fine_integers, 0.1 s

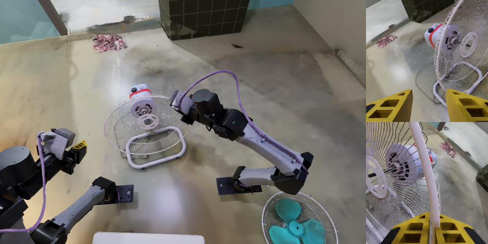R 247 -42 488, 67 60 -44, 74 -54 40, 2. L 94 282 551, 85 -30 -44, -43 -87 -23, 35. Camera -165 -34 1088, 49 -3 -87, -7 -100 -1
24712,-4180,48822,-21166,-14296,-15759,206,9438,28213,55105,25069,-7830,16396,3483

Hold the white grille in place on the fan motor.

26762,-3247,48714,-20704,-14477,-16016,0,13787,26571,54724,25601,-9101,16327,3403
